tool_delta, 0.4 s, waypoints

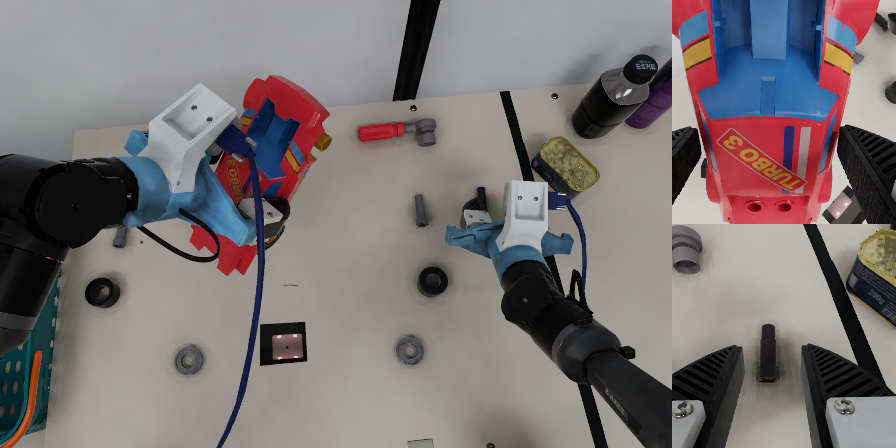R 237 672 264, 8 65 76, 100 -1 -9, 39. L -112 495 230, 39 81 44, 76 -2 -65, 93. Camera 723, -1 94 33, 100 1 0

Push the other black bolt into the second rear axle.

R475492523503501500501 L500500500500500500461
